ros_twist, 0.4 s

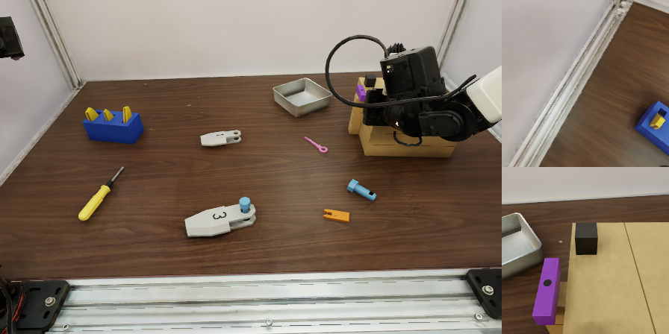R 365 -254 111, 92 -8 -39, -9 -100 -1, 20. L 323 476 249, 63 36 -68, 46 -89 -4, 88. Camera -215 10 454, 75 1 -66, -1 -100 -3

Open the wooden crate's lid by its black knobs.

right_twist: {linear: {x: 0.000, y: -0.002, z: 0.000}, angular: {x: 0.00, y: -0.01, z: -0.01}}
right_gripper: {position: 0.014}
left_twist: {linear: {x: 0.000, y: 0.000, z: 0.000}, angular: {x: 0.00, y: 0.00, z: 0.00}}
left_gripper: {position: 0.088}
